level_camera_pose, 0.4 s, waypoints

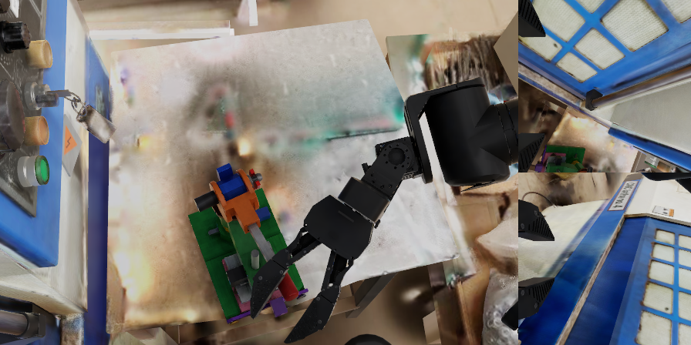R 20 818 120, -56 36 -75, -80 0 60, 46. L -209 511 -73, -32 84 44, 81 0 59, 108. Camera 1039, 0 93 37, 100 0 0
R505704280444536425420500560046 L448628232468584544581500559108

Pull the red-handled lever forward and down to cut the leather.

R506706280445538425420501559044
